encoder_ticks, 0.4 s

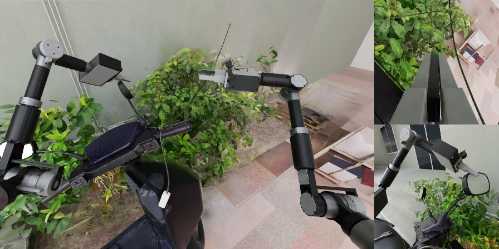R joints 156 -92 -84 -57 82 85 -49, 716 -57 1309, 16 99 4, 98 -15 -14, 81. L joints -151 -87 101 -75 -41 80 -17, 879 258 1227, 62 -59 -52, -30 -79 53, 0. Torso joints 553. Base. Camera 140 1 1518, 81 0 -58, 0 -100 0
3826,1001,1090,1394,2979,3016,1495,81,335,1057,3200,1197,1584,2954,1852,0,553,0,0,2048

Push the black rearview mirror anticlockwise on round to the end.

3826,1001,1091,1394,2979,3016,1495,82,335,1076,3192,1201,1568,2976,1862,0,553,0,0,2048
